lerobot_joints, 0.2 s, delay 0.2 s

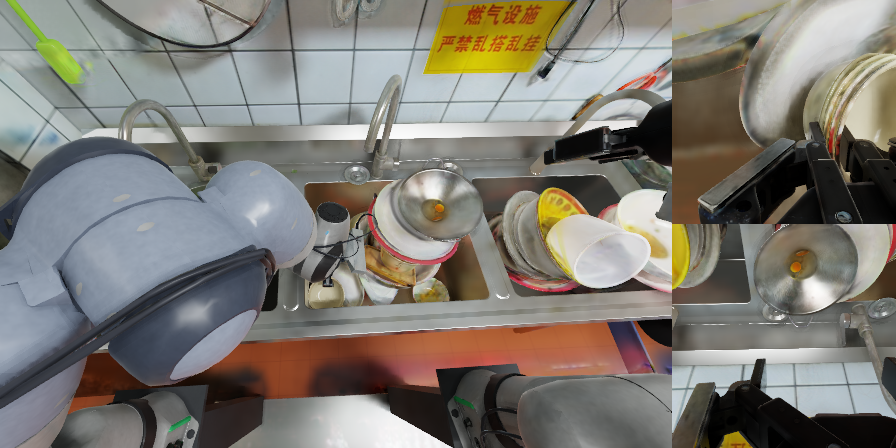R joints -1 -64 -8 -159 -4 127 -5, 353 -404 634, 51 2 -86, -1 100 1, 88. L joints -53 45 5 -121 -16 158 -122, 355 -14 100, -10 4 -99, -99 3 10, 16. Camera 74 -3 937, 50 -6 -87, -6 -100 3
{"right_j1.pos": -0.8, "right_j2.pos": -63.9, "right_j3.pos": -7.5, "right_j4.pos": -159.0, "right_j5.pos": -3.7, "right_j6.pos": 126.5, "right_j7.pos": -4.7, "right_grip.pos": 100, "left_j1.pos": -52.8, "left_j2.pos": 44.8, "left_j3.pos": 5.4, "left_j4.pos": -120.5, "left_j5.pos": -16.3, "left_j6.pos": 158.5, "left_j7.pos": -121.5, "left_grip.pos": 18}

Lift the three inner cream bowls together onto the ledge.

{"right_j1.pos": -0.8, "right_j2.pos": -63.9, "right_j3.pos": -7.5, "right_j4.pos": -159.0, "right_j5.pos": -3.7, "right_j6.pos": 126.5, "right_j7.pos": -4.7, "right_grip.pos": 100, "left_j1.pos": -53.3, "left_j2.pos": 44.4, "left_j3.pos": 5.8, "left_j4.pos": -120.9, "left_j5.pos": -16.0, "left_j6.pos": 158.3, "left_j7.pos": -122.0, "left_grip.pos": 34}
